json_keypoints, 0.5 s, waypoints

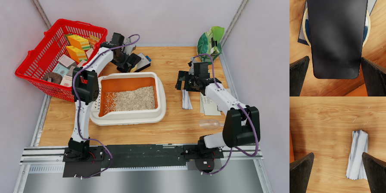R 338 -230 103, 61 20 -77, 3 -97 -23, 88. L 505 115 73, 38 -31 -87, -63 -78 1, 88. Camera -182 22 934, 48 -3 -87, -3 -100 2
{"right": {"points": [264.9, -254.3, 195.0, 336.2, -177.6, 115.3, 339.8, -282.6, 90.6]}, "left": {"points": [459.7, 152.5, 177.6, 471.6, 72.9, 73.5, 539.3, 156.7, 72.9]}}

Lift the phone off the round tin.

{"right": {"points": [256.3, -254.1, 198.3, 324.9, -173.8, 119.8, 327.3, -277.8, 90.1]}, "left": {"points": [463.3, 145.4, 171.6, 476.5, 65.9, 67.7, 543.7, 150.2, 67.7]}}
